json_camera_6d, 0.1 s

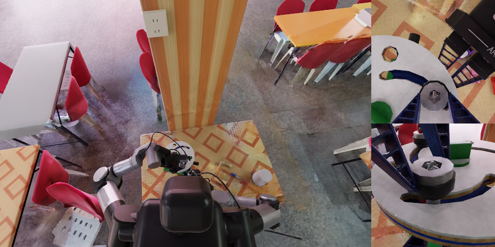R -14 299 1106, -67 -47 57, 70 -64 31, 16. L -24 266 1049, 55 39 74, 2 88 -48, 33. Camera 1314, -2 -48 -88
{"right": {"position": [-0.014, 0.299, 1.106], "rotation": [-0.220, -0.614, -0.758, 0.705, -0.638, 0.311], "gripper": 0.016}, "left": {"position": [-0.024, 0.266, 1.049], "rotation": [0.837, -0.277, -0.472, 0.022, 0.879, -0.476], "gripper": 0.033}}

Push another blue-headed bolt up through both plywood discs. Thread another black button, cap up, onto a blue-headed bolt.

{"right": {"position": [-0.015, 0.299, 1.106], "rotation": [-0.220, -0.613, -0.759, 0.703, -0.638, 0.312], "gripper": 0.000}, "left": {"position": [-0.024, 0.269, 1.055], "rotation": [0.838, -0.277, -0.469, 0.022, 0.877, -0.480], "gripper": 0.000}}
